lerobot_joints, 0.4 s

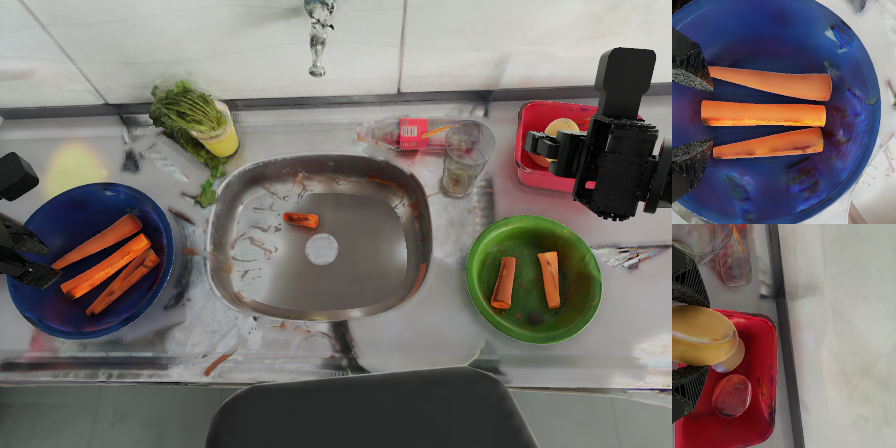R joints -44 -75 50 -123 -120 26 -66, 488 -335 305, 60 -17 -78, -22 -98 4, 51. L joints -104 87 -115 -106 23 51 -63, 360 496 236, 0 -10 -100, -81 -58 6, 46. Camera 134 -6 958, 34 3 -94, -5 -100 -5
{"right_j1.pos": -43.7, "right_j2.pos": -75.3, "right_j3.pos": 49.8, "right_j4.pos": -122.6, "right_j5.pos": -119.9, "right_j6.pos": 25.6, "right_j7.pos": -66.4, "right_grip.pos": 54, "left_j1.pos": -103.5, "left_j2.pos": 87.5, "left_j3.pos": -114.6, "left_j4.pos": -106.1, "left_j5.pos": 22.9, "left_j6.pos": 50.6, "left_j7.pos": -62.7, "left_grip.pos": 49}

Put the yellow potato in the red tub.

{"right_j1.pos": -41.6, "right_j2.pos": -75.2, "right_j3.pos": 51.2, "right_j4.pos": -117.2, "right_j5.pos": -115.2, "right_j6.pos": 24.1, "right_j7.pos": -61.7, "right_grip.pos": 11, "left_j1.pos": -103.5, "left_j2.pos": 87.5, "left_j3.pos": -114.6, "left_j4.pos": -106.1, "left_j5.pos": 22.9, "left_j6.pos": 50.6, "left_j7.pos": -62.7, "left_grip.pos": 49}
